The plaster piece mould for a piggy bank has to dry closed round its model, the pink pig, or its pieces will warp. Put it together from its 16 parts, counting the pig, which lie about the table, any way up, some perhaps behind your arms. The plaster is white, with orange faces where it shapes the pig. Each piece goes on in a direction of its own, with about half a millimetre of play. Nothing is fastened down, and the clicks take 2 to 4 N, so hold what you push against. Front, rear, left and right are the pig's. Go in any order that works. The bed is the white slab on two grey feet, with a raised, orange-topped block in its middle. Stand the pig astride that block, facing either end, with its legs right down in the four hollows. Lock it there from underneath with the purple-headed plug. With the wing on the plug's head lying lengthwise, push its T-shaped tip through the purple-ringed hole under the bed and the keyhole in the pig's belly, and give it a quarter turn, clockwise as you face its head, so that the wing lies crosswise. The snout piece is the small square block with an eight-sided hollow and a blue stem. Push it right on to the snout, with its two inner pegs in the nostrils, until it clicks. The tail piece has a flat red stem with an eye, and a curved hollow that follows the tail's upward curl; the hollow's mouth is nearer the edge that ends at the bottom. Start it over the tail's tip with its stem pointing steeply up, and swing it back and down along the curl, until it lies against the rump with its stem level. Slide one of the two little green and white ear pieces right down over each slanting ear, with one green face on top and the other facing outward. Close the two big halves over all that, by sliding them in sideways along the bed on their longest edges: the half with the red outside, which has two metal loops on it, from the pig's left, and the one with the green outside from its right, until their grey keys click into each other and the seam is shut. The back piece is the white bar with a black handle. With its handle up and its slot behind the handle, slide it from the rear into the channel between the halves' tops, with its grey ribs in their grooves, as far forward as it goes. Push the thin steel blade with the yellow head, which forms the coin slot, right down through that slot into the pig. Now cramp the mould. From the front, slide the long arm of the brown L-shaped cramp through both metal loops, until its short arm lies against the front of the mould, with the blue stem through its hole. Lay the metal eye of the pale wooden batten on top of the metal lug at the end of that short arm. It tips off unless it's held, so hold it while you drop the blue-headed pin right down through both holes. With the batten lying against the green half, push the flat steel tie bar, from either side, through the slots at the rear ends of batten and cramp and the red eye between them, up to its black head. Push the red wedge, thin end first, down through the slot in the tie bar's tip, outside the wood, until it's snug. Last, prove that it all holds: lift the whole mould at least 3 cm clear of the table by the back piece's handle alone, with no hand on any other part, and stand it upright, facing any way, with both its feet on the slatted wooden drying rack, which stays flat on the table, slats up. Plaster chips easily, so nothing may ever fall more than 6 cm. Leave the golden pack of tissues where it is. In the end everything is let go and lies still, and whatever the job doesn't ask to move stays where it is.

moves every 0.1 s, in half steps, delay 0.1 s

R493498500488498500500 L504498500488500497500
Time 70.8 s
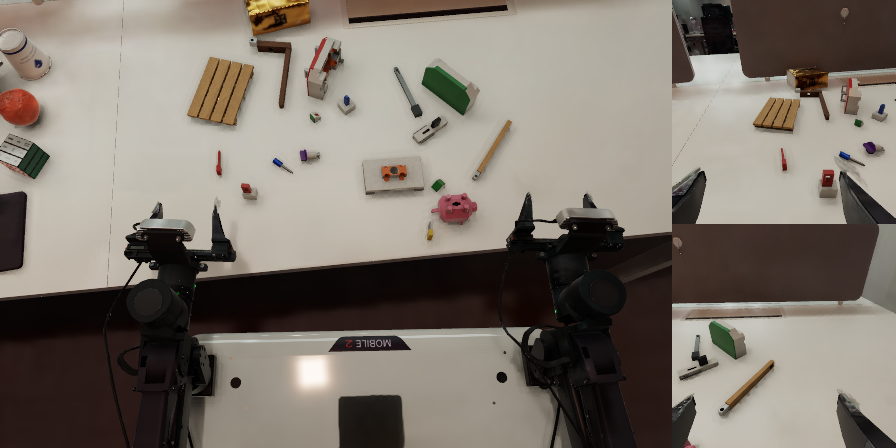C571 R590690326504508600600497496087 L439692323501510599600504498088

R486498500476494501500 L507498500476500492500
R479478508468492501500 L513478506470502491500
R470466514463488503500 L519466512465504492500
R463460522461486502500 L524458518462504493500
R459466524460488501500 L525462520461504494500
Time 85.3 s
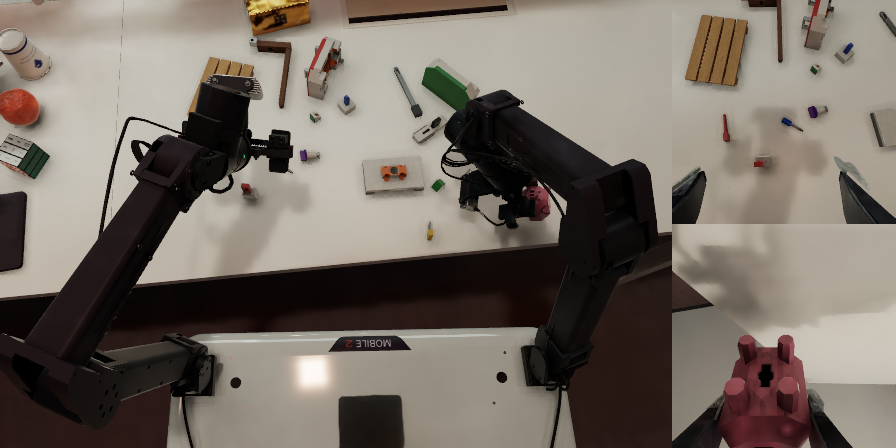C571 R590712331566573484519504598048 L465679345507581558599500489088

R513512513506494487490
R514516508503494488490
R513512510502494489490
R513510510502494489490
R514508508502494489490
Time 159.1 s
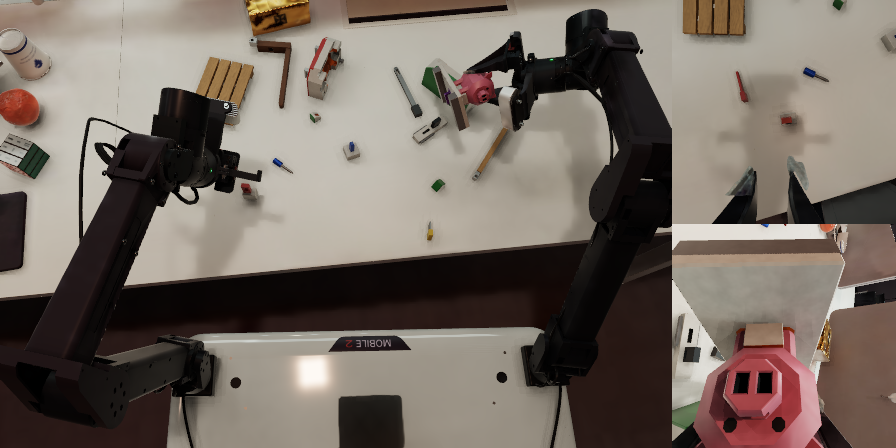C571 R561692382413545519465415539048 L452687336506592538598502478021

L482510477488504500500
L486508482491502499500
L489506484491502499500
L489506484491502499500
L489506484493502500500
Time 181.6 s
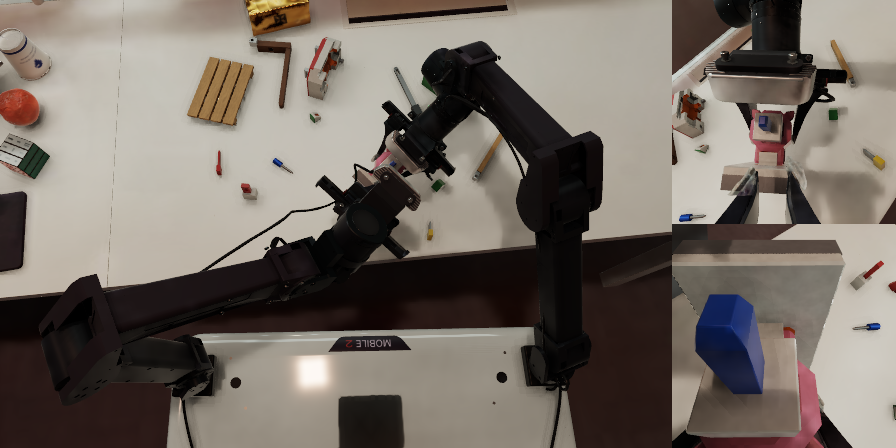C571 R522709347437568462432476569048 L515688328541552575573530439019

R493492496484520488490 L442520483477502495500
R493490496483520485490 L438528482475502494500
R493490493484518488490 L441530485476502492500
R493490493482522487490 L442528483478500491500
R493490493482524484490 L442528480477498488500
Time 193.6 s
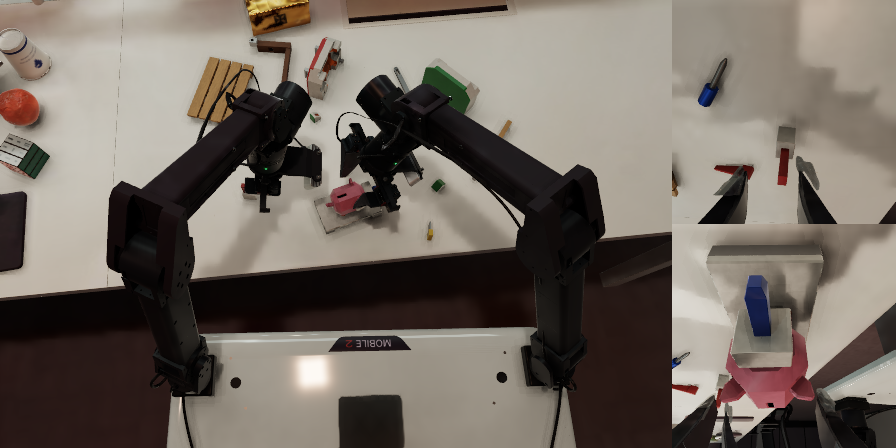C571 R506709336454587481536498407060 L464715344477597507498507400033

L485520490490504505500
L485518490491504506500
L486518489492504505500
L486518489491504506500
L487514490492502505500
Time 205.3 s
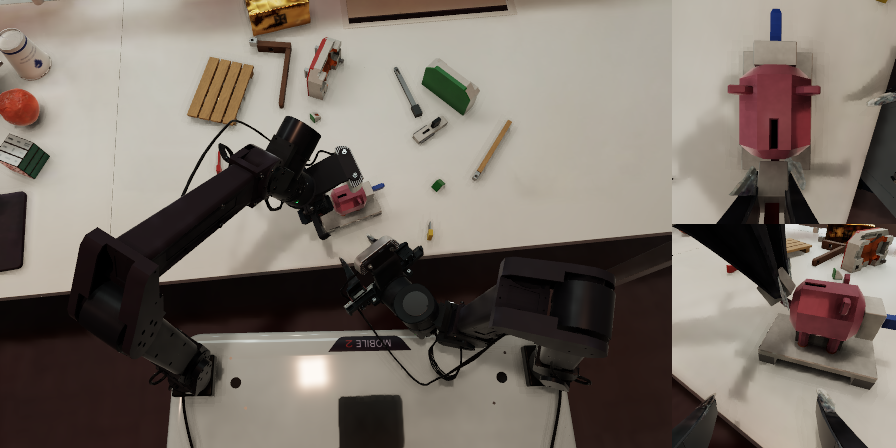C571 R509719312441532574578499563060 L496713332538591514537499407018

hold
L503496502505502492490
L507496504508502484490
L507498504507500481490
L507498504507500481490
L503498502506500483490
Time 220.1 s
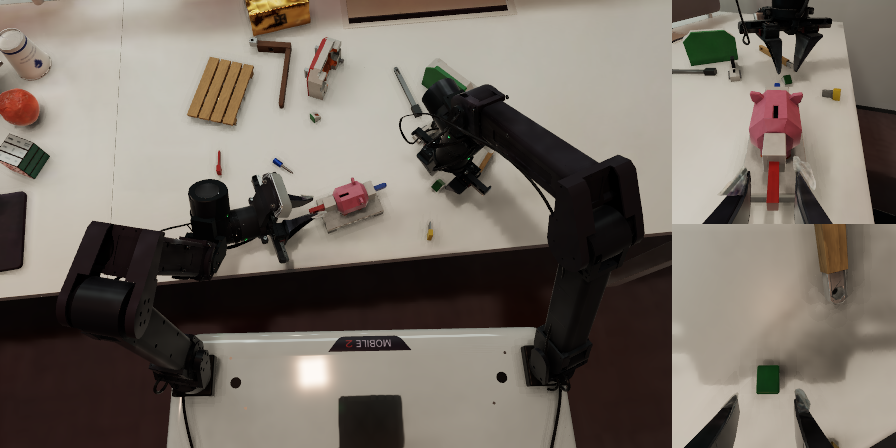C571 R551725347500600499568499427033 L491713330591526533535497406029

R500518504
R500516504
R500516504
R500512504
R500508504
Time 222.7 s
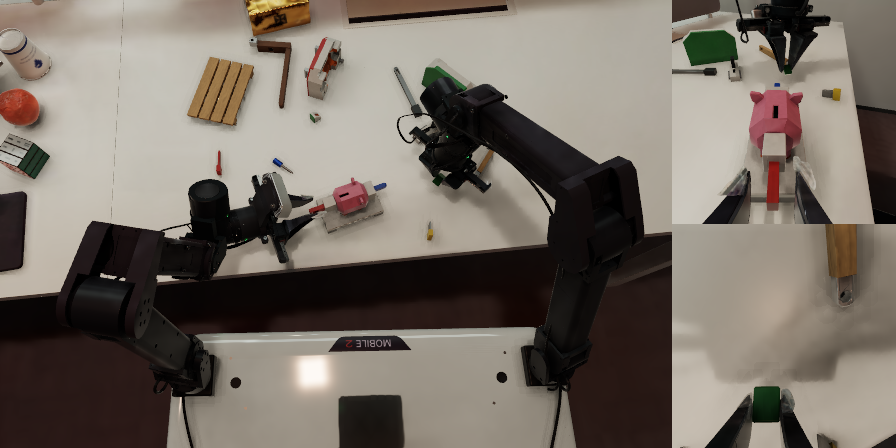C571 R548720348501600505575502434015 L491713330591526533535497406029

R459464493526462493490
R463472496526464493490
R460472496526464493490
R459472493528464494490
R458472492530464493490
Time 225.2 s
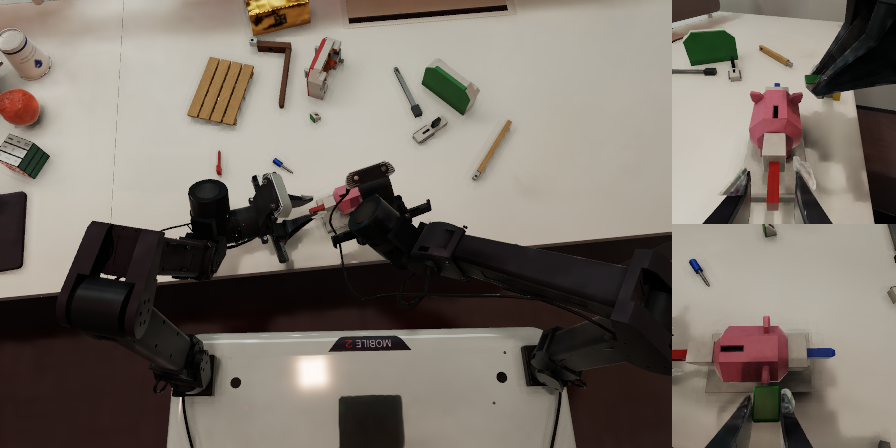C571 R513708328475573564593500536015 L491713330591526533535497406029

R496498507
R497498505
R497500505
R497498505
R500500504
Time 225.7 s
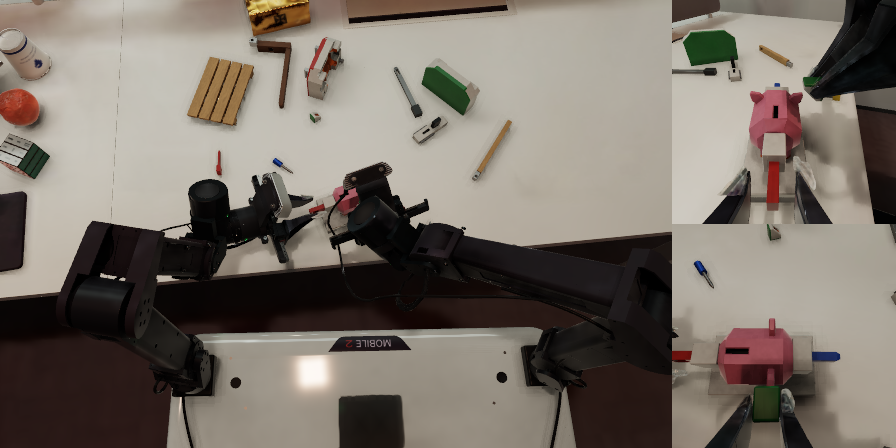C571 R513708329475572565593500536015 L491713330591526533535497406029

hold
hold
hold
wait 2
R498502503503500499490
R497502505
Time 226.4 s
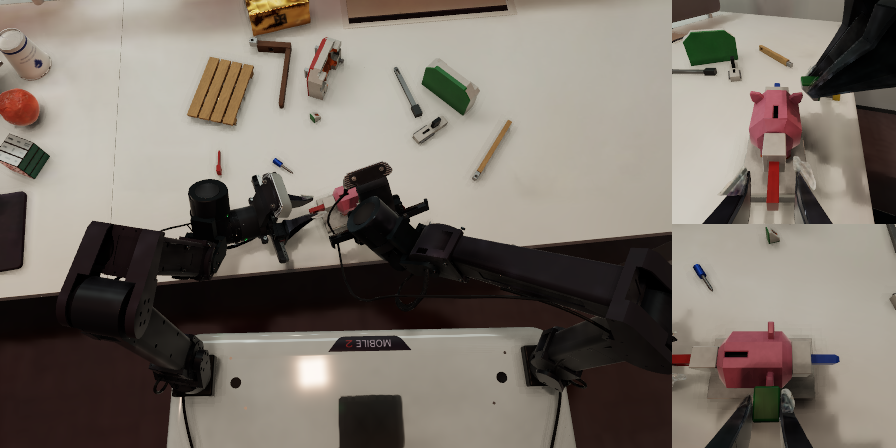C571 R513708329475571566593500536015 L491713330591526533535497406029

R496504507
R496504507
R497506508
R495504508501500503490
R494506510
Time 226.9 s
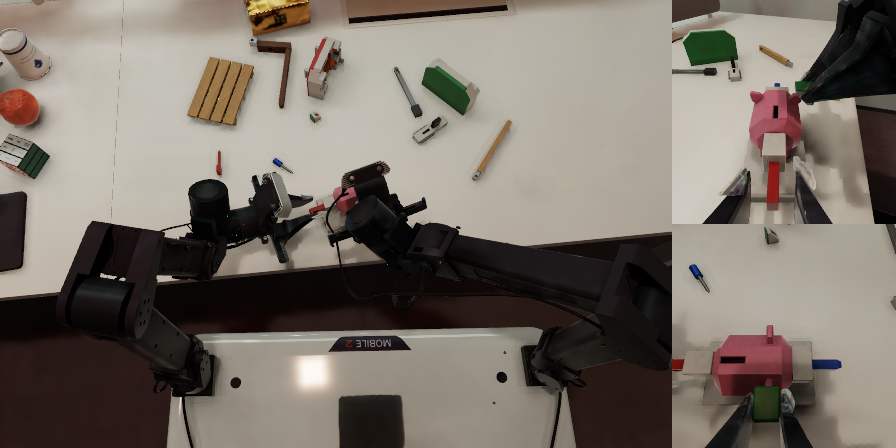C571 R512709331475570567593499536015 L491713330591526533535497406029

R496510510
R496510507
R498506503
R499504502
hold
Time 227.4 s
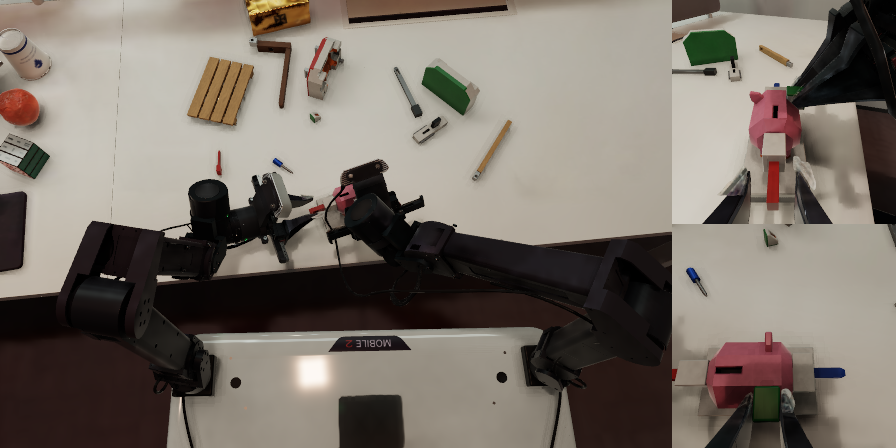C571 R512711333475570567593499536015 L491713330591526533535497406029

hold
hold
hold
hold
hold
hold
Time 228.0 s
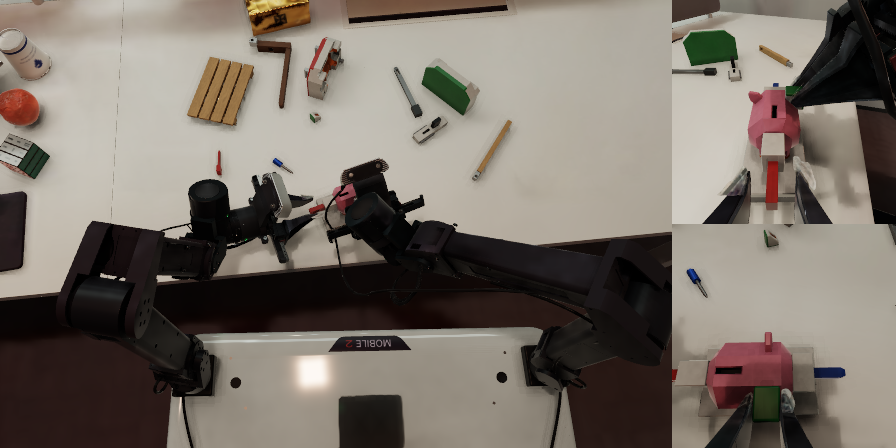C571 R512711333475570567593500536015 L491713330591526533535497406029

R498502499498500499514
R498502499498500499513
R499502497498500499510
R500494500
R499494502
R497494501
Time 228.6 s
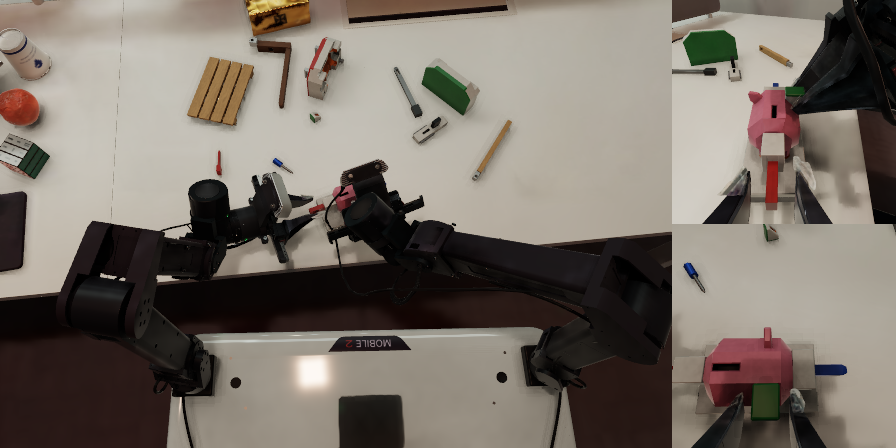C571 R512712332475571566593499536027 L491713330591526533535497406029

R504488493
R510482485
R513470472
R516464463503502499500
R515476476
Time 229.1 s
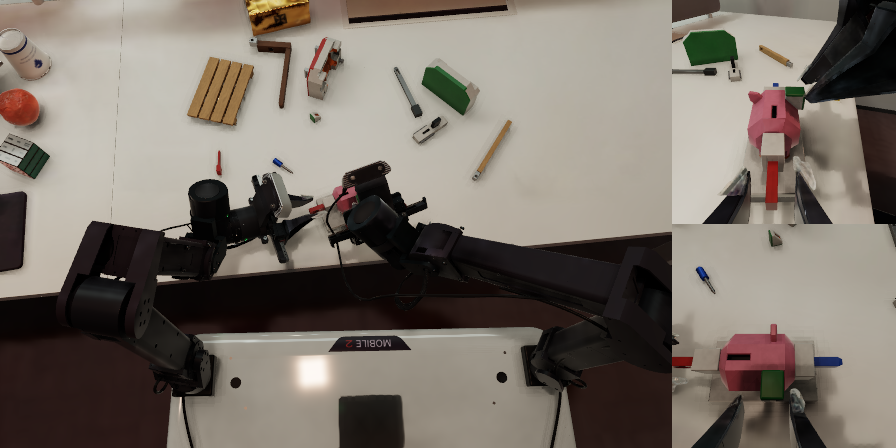C571 R512705328473570566593501537027 L491713330591526533535497406029

R511494493
R509504501
R508504503
R506502501
R504502500
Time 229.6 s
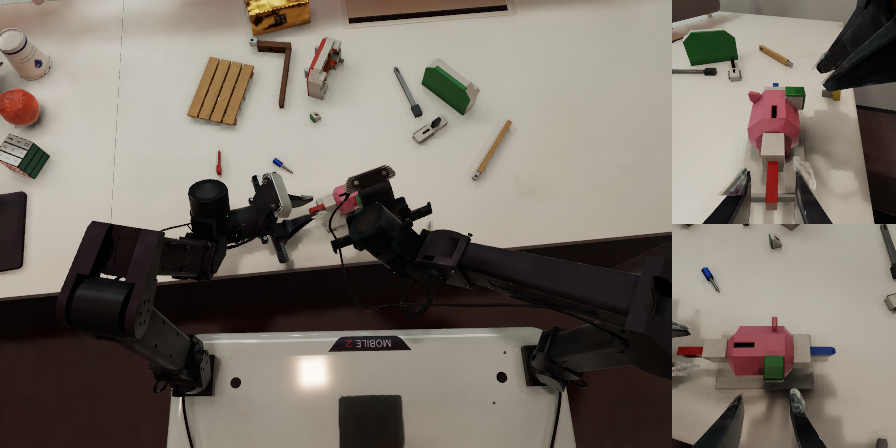C571 R513705327474570567593500536027 L491713330591526533535497406029

hold
hold
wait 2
L476502501495498504500
L452504501491494506500
L455504526490490508500
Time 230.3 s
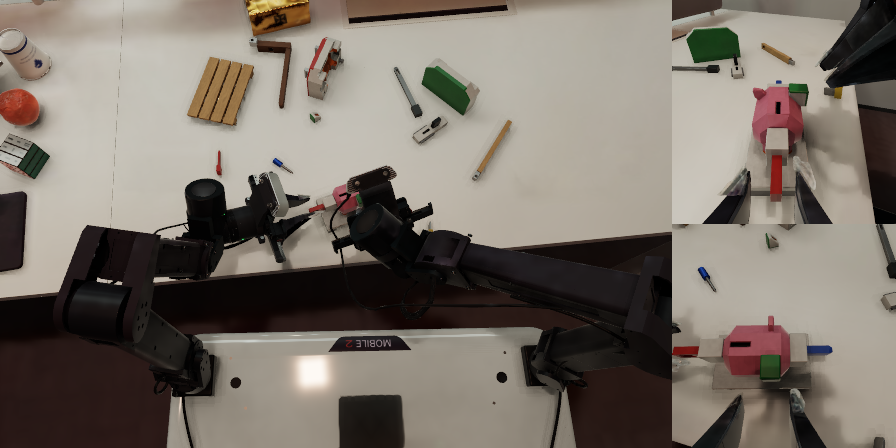C571 R514705327475570567593499536027 L485713331589529535538495408029

L470504552492490509500
L474502571495486511500
L480508551495488508500
L483512550494488510500
L481512564494486510500
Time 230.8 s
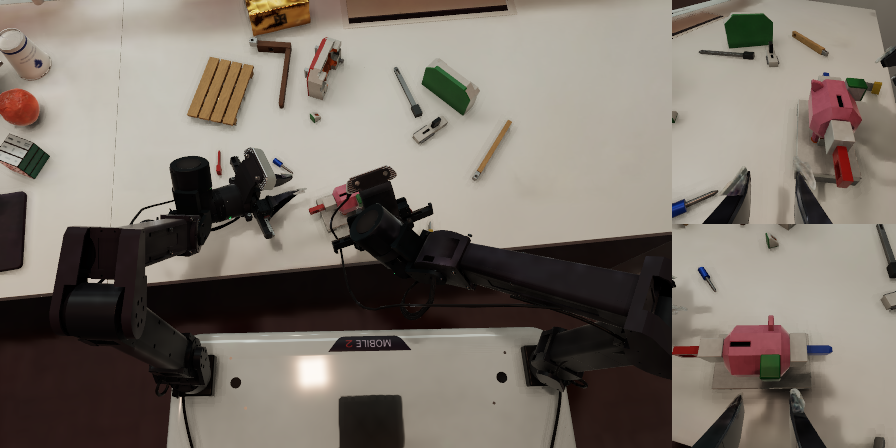C571 R514705327475570567593499536027 L481713342584535541545494411029

L477510578494484513500
L483510550495488508500
L483510550494488510500
L481510561494486510500
L474510576494482513500
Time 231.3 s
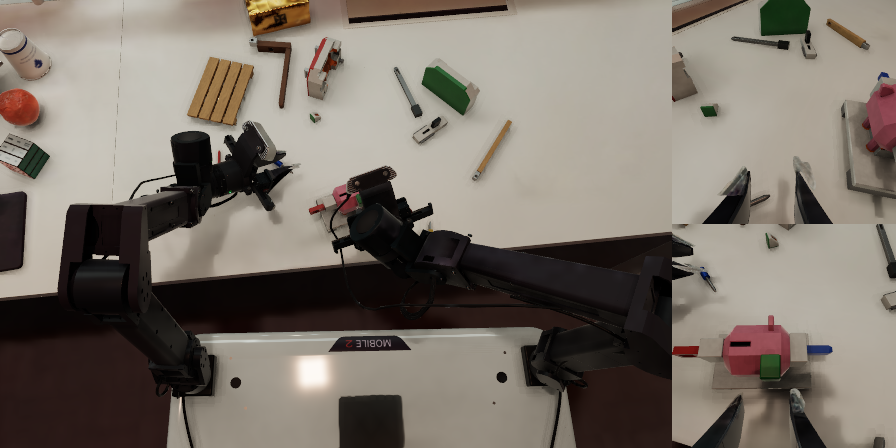C571 R514705327475570567593499536027 L477714358577543548554496416029

L480510551495486508500
L488512554496488507500
L494512567497490508500
L494510574499488509500
L495508549499490506500
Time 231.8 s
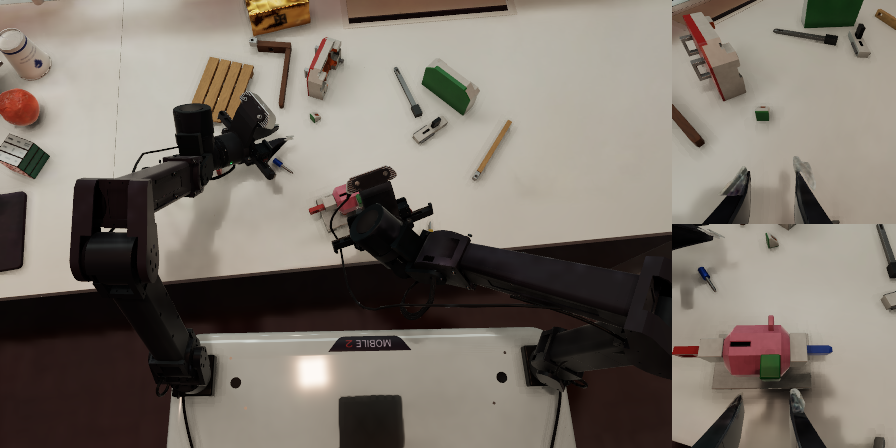C571 R514705327475570567593499536027 L474716373569549554562499422029

L510516530498496503500
L523520524
L527520521
L521514520
L516508520
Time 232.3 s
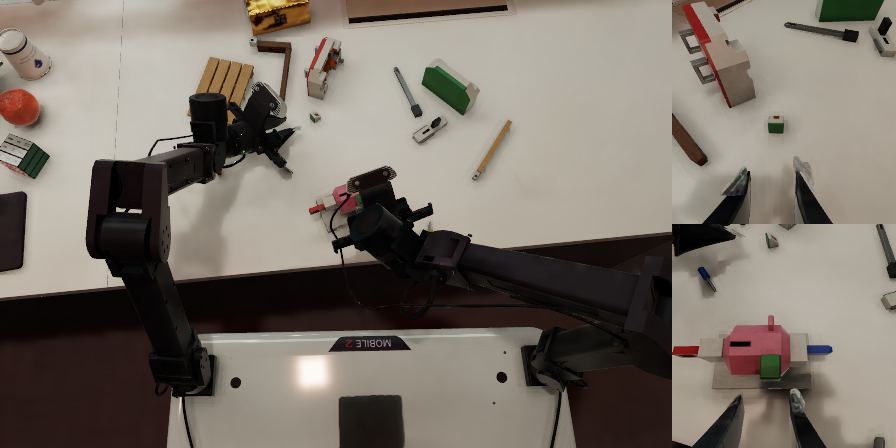C571 R514705327475570567593499536027 L478721378568551553563498422029

L513506517
L512504515
L510506514
L510506514
L510506514
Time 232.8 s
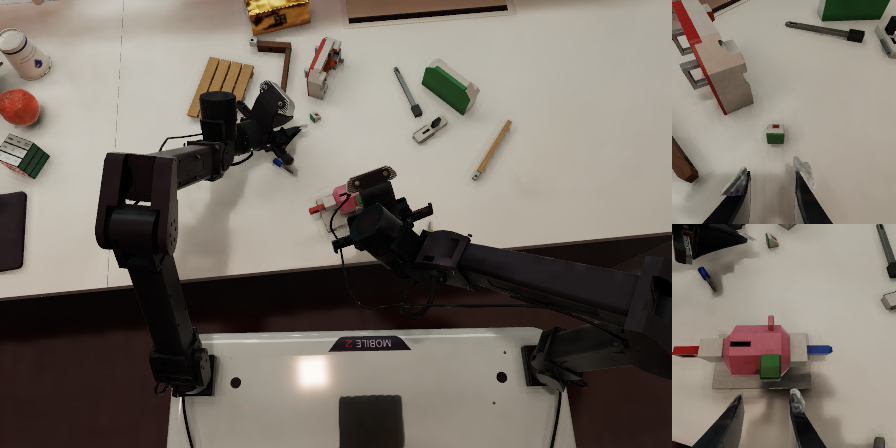C571 R514705327475570567593499536027 L481723380568551554563498422029

L507502511
L504500509
L500498507
L500496507
L501496506
L500498504
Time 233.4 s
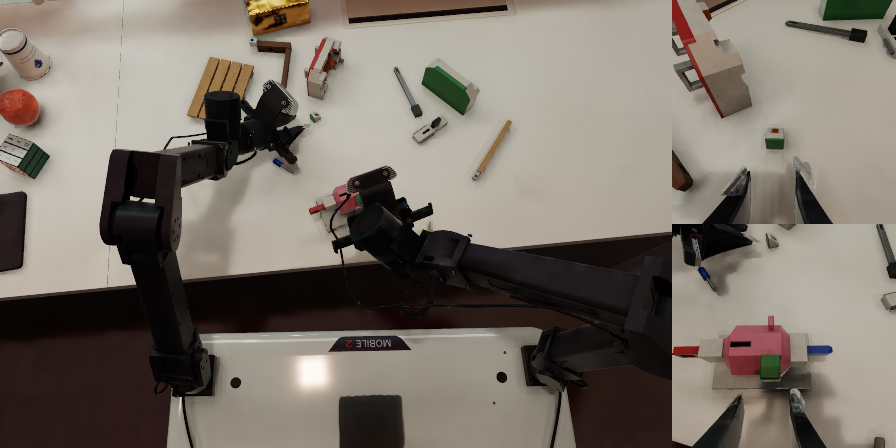C571 R514705327475570567593499536027 L482724381567550554563498423029

hold
hold
hold
hold
L511508509
L521514515
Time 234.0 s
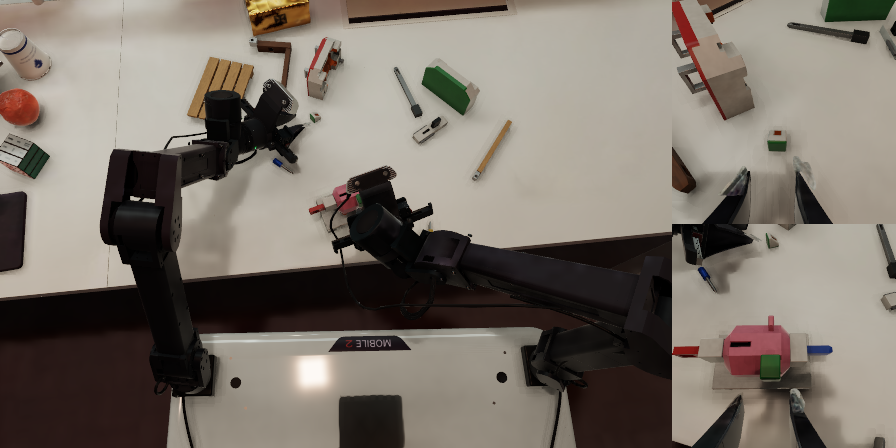C571 R514705327475570567593499536027 L483724382567550555564499423029

L525516516498500499500
L514508511
L508506510
L509506508
L511508509
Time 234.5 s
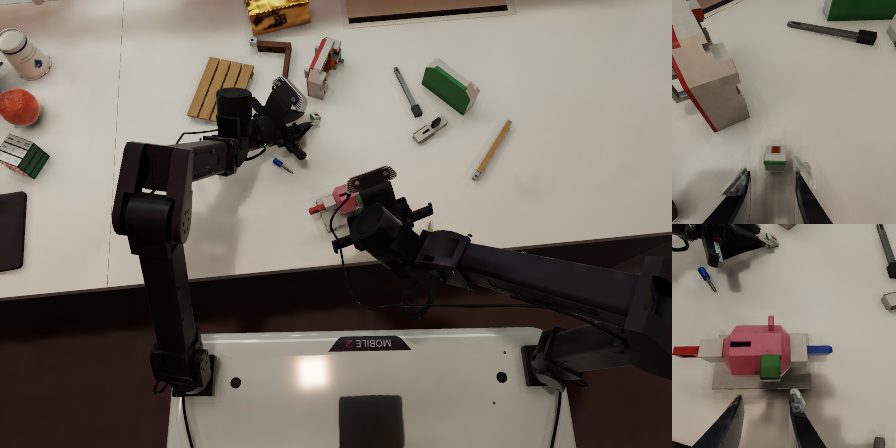C571 R514705327475570567593499536027 L486727385567550554564498423029

L512506507
L511506509
L511506509
L507504507
L503502502
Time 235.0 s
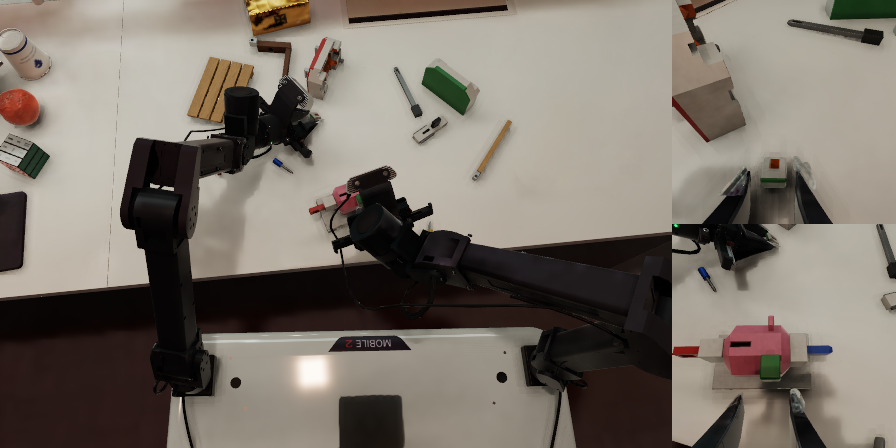C571 R514705327475570567593499536027 L489729386567551554564498423029

hold
hold
hold
L500500500500500500470
L500500500500500500470
L500500500500500500483
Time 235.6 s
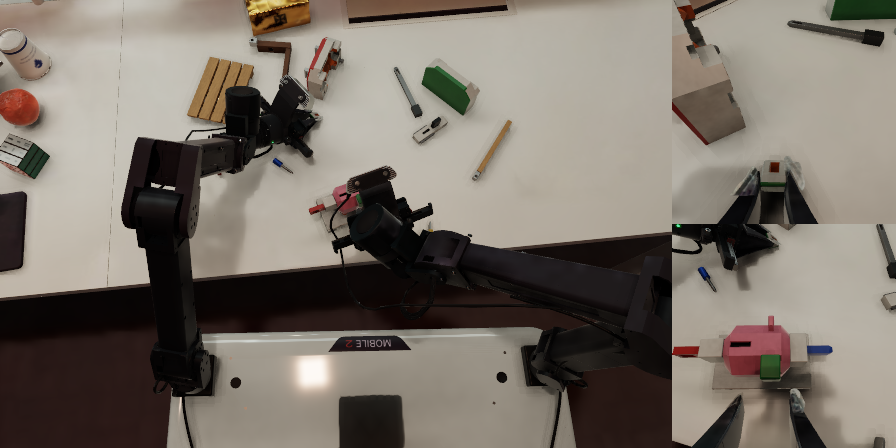C571 R514705327475570567593499536027 L489728386567550554564498423015

L500500500500500500485
L500500500500500500485
L500500500500500500485
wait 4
R506488487498498499500
R511474471497496498500
R513496480489486491500
R510524495482476484500
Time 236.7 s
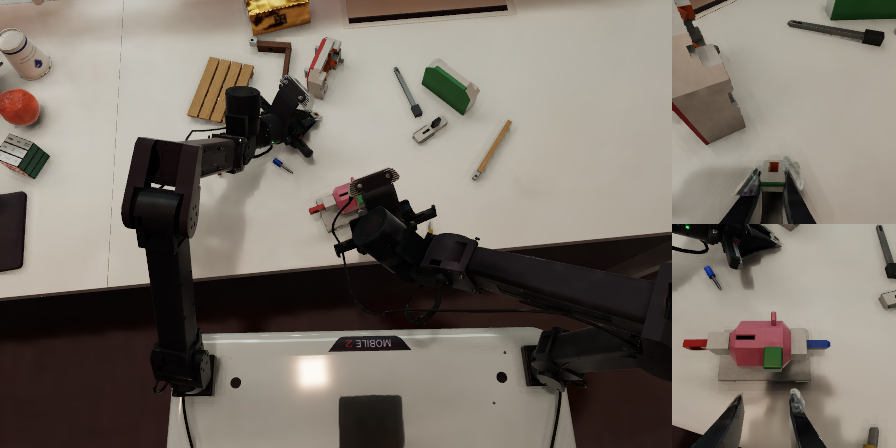C571 R515702324473571565592499538027 L489728386567550554564498423015

R506546506477464483500
R504550509478460486500
R499550509480458490500 L498490496497500505490
R497548508481456493500 L494480494495500508490
R499542509482454498500 L507464493501506522490
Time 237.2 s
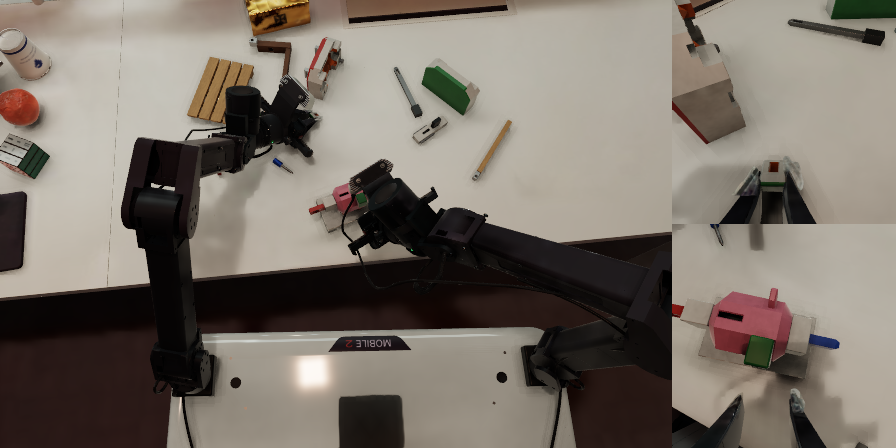C571 R518712328467583545580499560027 L488728386566553553564497423015

R500538507483454501500 L523452493510512530490
R502530508486454508500 L533464488513518536490
R502528508488454511500 L531484484511520540490
R502520508492454516500 L524496480508520540490
R504518505493454519500 L523494479508520540490
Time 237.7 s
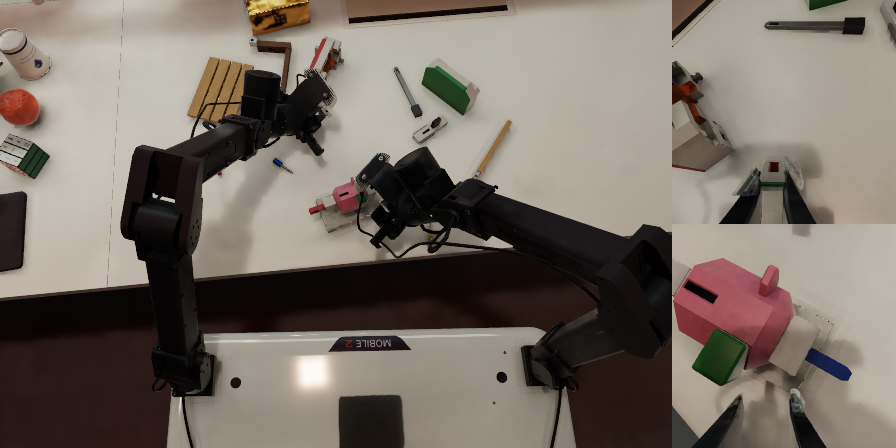C571 R520719331452585524557510581027 L495722384557565550552519416015

R506510506497456524500 L521488478509522539490
R508506505497458527500 L519486477509522539490
R510498506503460530500 L516486475509524539490
R513494506505462534500 L516486475509524539490
R514488508508464536500 L513484472508524536490
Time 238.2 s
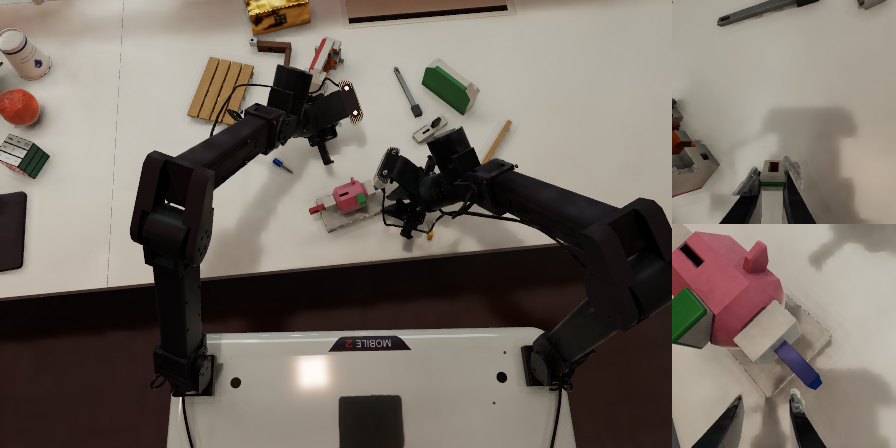C571 R525721336431572507528518594027 L501720378543578545525538411015

R515486507510466537500 L512484470508524536490
R517482506513470539500 L509484470507526538490
R518474509517474541500 L507484469507528538490
R521472508520478540500 L504484467506528536490
R522474507520480540500 L503484469506526536490
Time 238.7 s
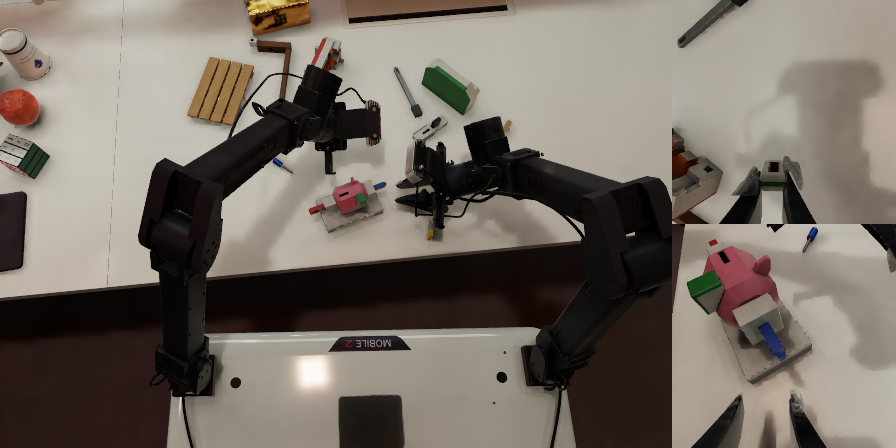C571 R531718340415553502510511599027 L504718372531585542497545411015

R506476506521482542500 L503484469507528535490
R491480506522484540500 L501484468505528534490
R488484500515488528500 L499482468504528535490
R493486496507492516500 L499482468504528535490
R496490491499494509500 L497482467504530535490
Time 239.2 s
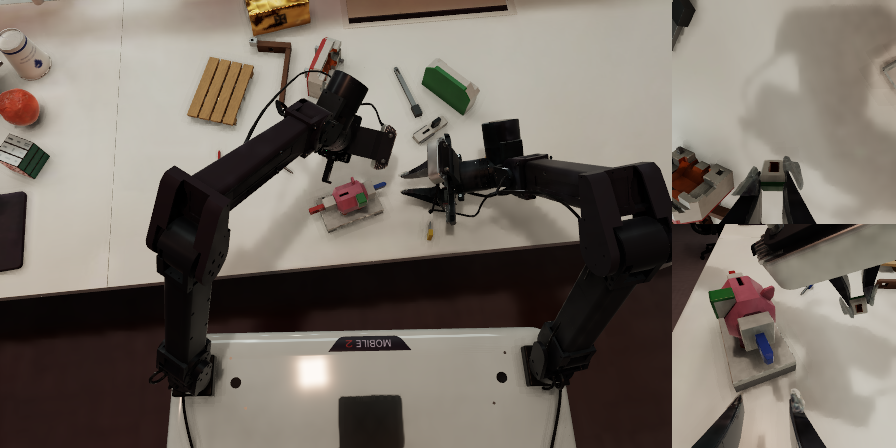C571 R531716343406535502502498600027 L505715365517590541466544417015

R496494491497496508500 L496482469505530534490
R496494491496496507500 L495480471503530533490
R496494491496496507500 L495480471503528533490
R498496492497496505500 L495480471502528534490
R499498494 L493480470502530534490
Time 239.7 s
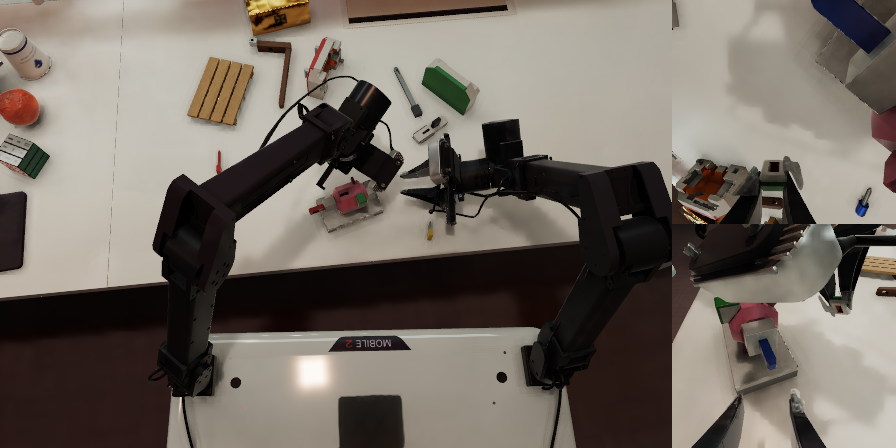C571 R531715342405533501500498600027 L506712359504591541439535429015

L493480470502530534490
L490480470500530533490
L491476473502530534490
L490474475502530534490
L491474473502528534490
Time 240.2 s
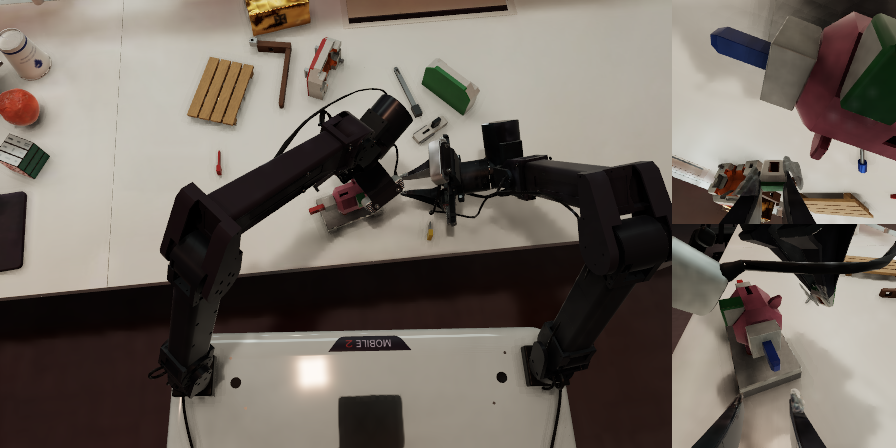C571 R531715341405532500500499600027 L506708352490589544416516449015

L491472473501528532490
L490480482501518522490
L492490486500510514490
L492498486500506512490
L496500481500508512490
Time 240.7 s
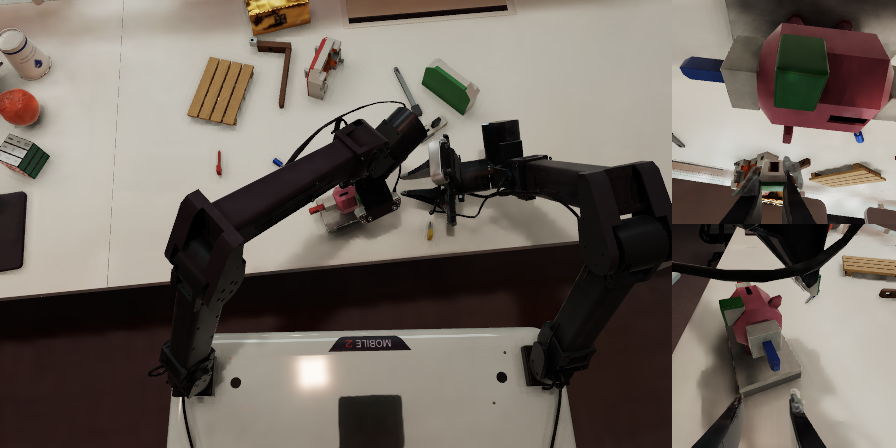C571 R531715341405532500500499600027 L507706349485588546409507459015

L494502480498508511490
L493500481499506509490
L493500484501506510490
L494500487501504510490
L494498491500502507490
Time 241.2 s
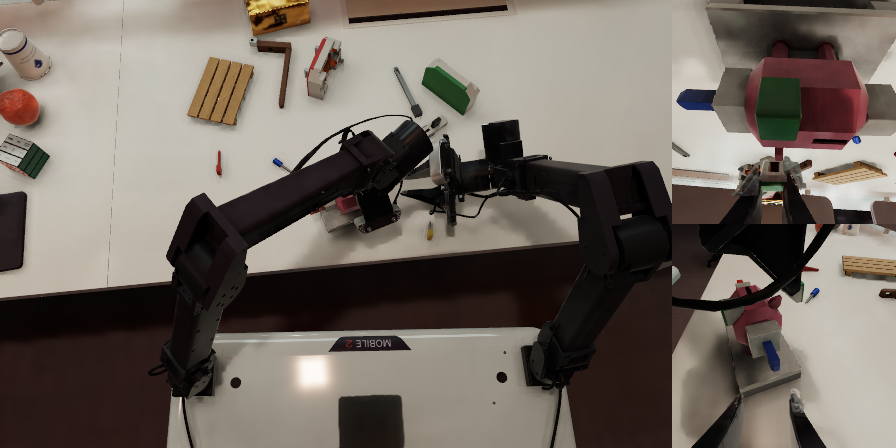C571 R531715341405532500500499600027 L508708346484587547407502463015

L490496496
L489496495
L490496496
L490496496
L492496497
L496496500
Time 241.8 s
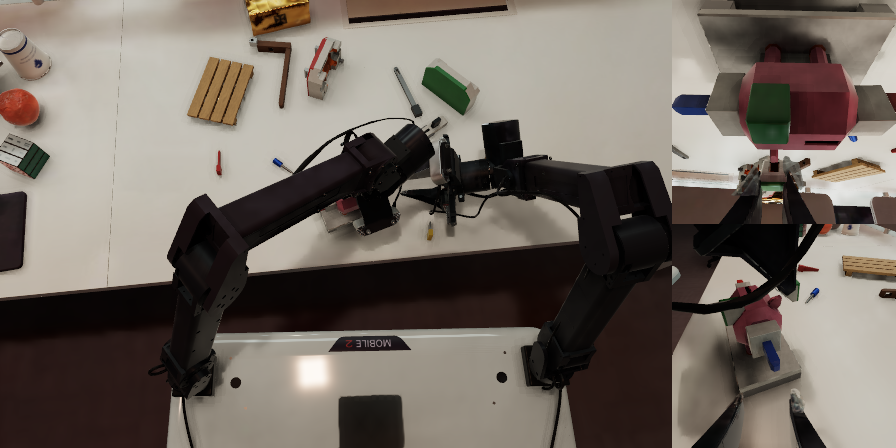C571 R531715341405532500500499600027 L507707345482587546407500463015

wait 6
L502500501
L503500502501500498490
L504502500
L504506498
L503508495
L504508493
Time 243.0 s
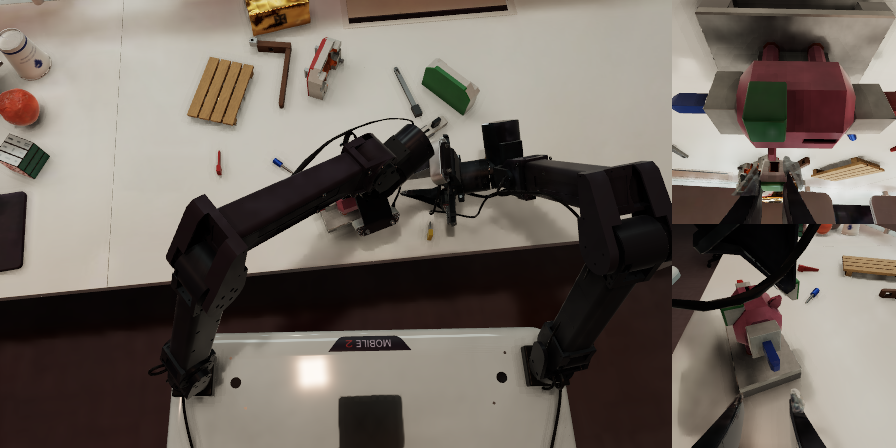C571 R531715341405532500500499600027 L507708345482587546407500463015

L507508493
L507508493
L506512490
L505514489
L504512490
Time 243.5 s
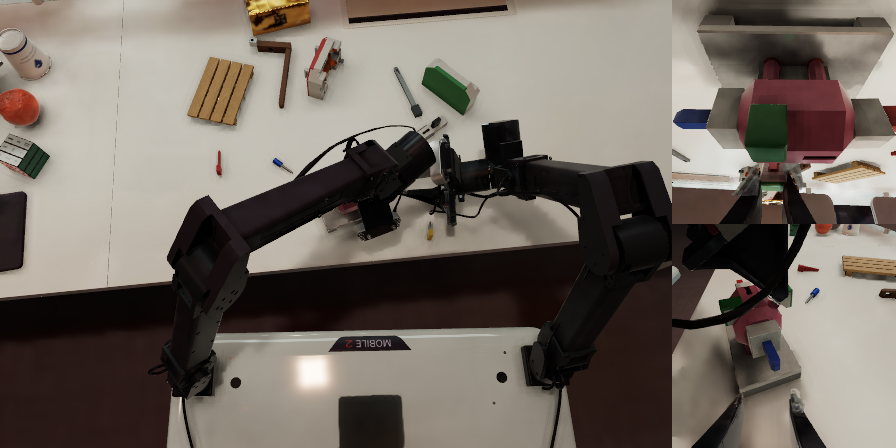C571 R531715341405532500500499600027 L507709343482586548407500464015

L503508492
L503508492
L503508492
L503508495
L503506495
L502506497
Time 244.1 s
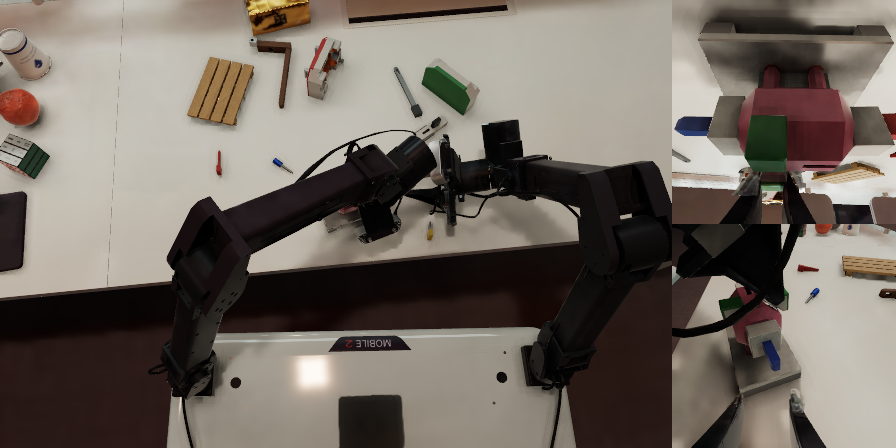C571 R531715341405532500500499600027 L508710343482586547407501463015

L502504497
L501504498
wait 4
L501504498
L502504497
L502504497
L502504497
L501502498
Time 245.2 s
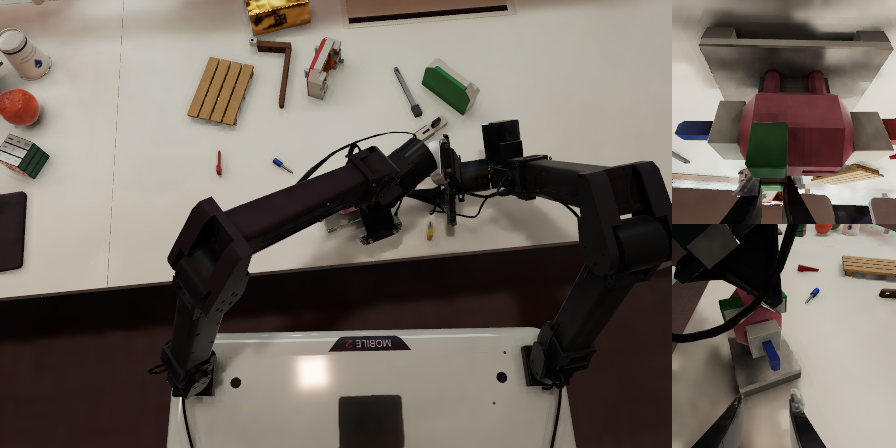C571 R531715341405532500500499600027 L508710342482586548407501463015

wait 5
L501500498498500499514
L501500498498500499513
L500500500498500499511
hold
hold
hold
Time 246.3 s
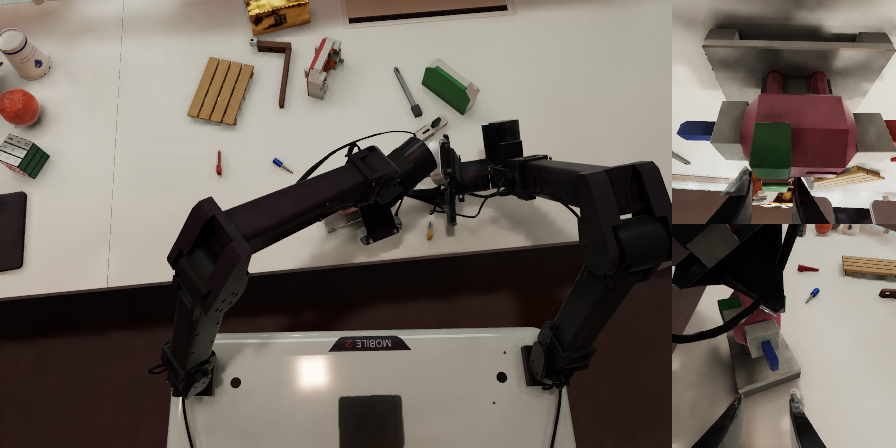C571 R531715341405532500500499600027 L508710342483587547407501463027

hold
L499490494
L500478488501500503500
L506460480
L512446477506500499500
L508456486507500497500
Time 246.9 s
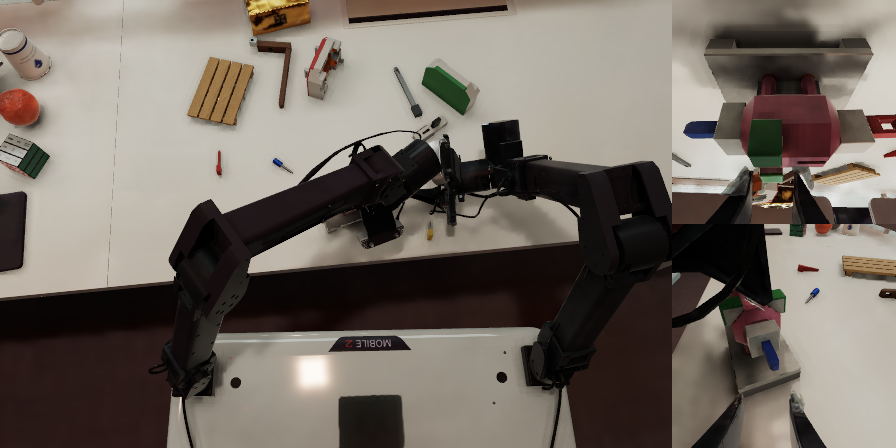C571 R531715341405532500500499600027 L509706337482587545406499465027

L502472501507498497500
L497486508507498500500
L498488511507498500500
L498488511507498500500
L498488511507498500500
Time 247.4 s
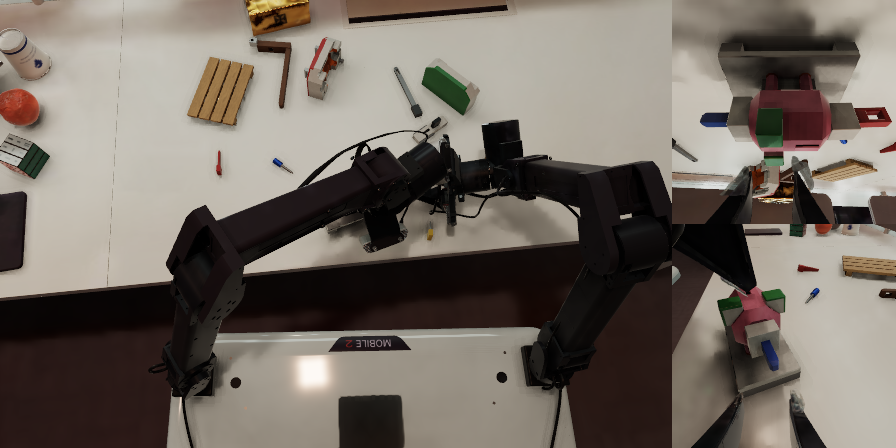C571 R531715341405532500500499600027 L509704337482587545407499464027

L499490509506498499500
L500490507
L500494504
L501496503
hold
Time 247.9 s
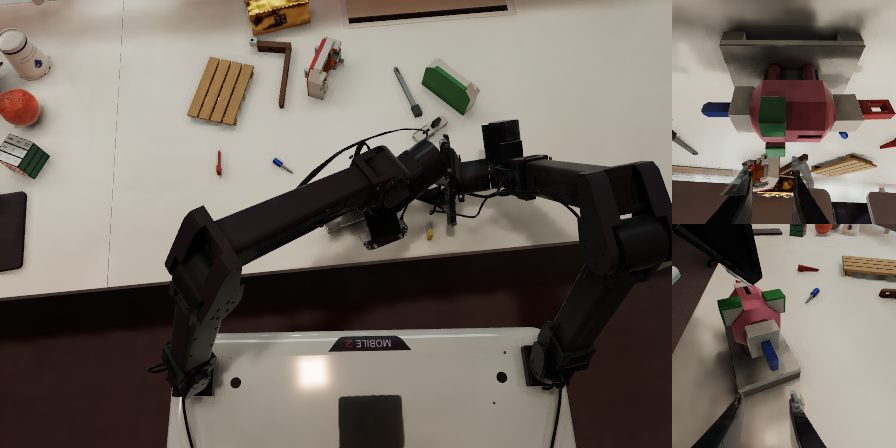C571 R531715341405532500500499600027 L509703338482586547407501464027

hold
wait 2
L500476500499500502512
L500452500498500503512
L502426504499496497507
L506414506501492494500
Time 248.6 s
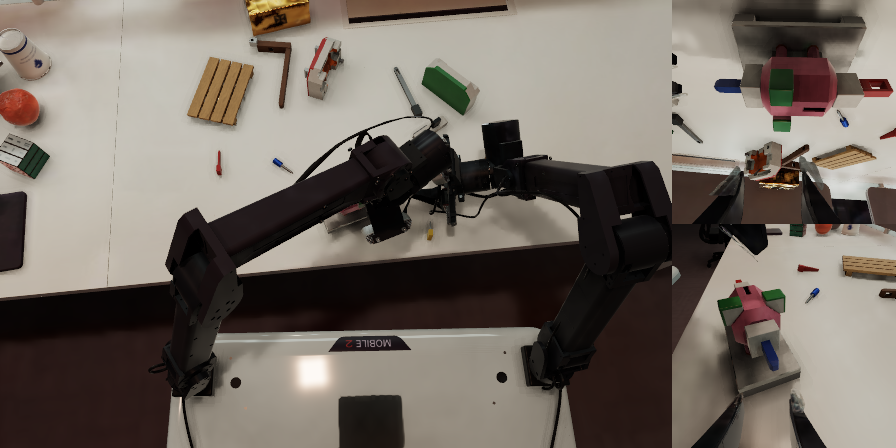C571 R531715341405532500500499600027 L510693339483586548407503463038

L508440514503482483500
L506476520502476478500
L507504526501472472500
L509508531503470469500
L514508535504470467500
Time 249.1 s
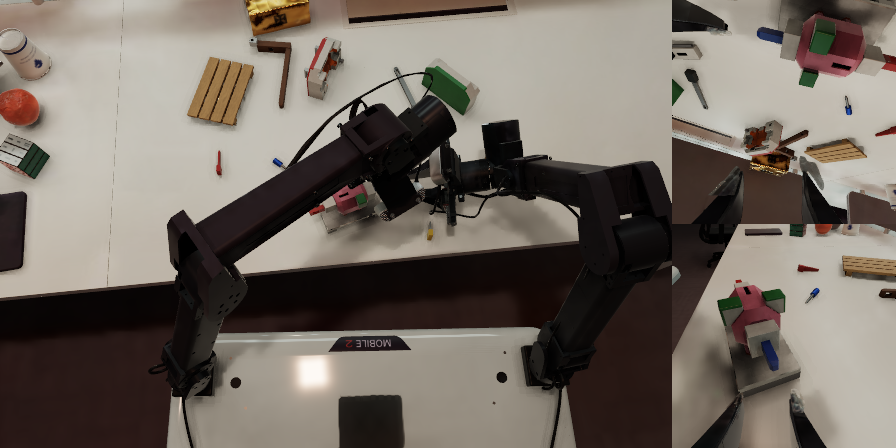C571 R531715341405532500500499600027 L511684346489586550418521447038

L515510533504470467500
L515514533504470467500
L514516535504470467500
L513516536503472464500
L512516538503472464500
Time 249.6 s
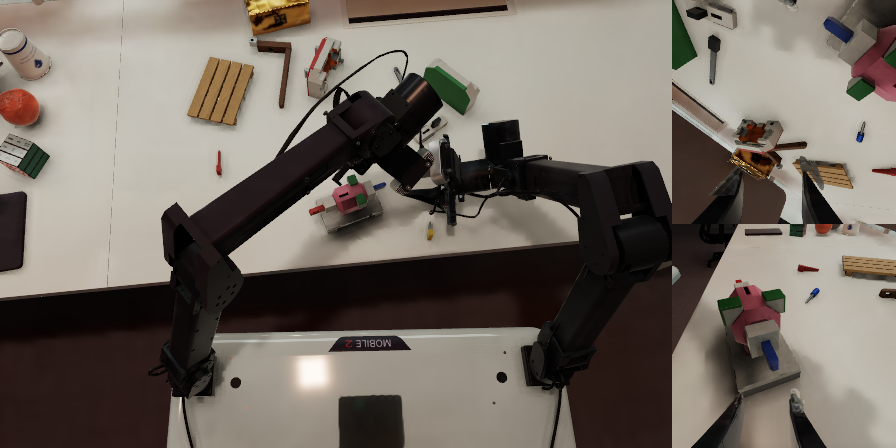C571 R531715341405532500500499600027 L513687355499585552443543430038

L512512538506472464500
L511506540506472464500
L511506540506472464500
L508504540506472461500
L506506539506472461500
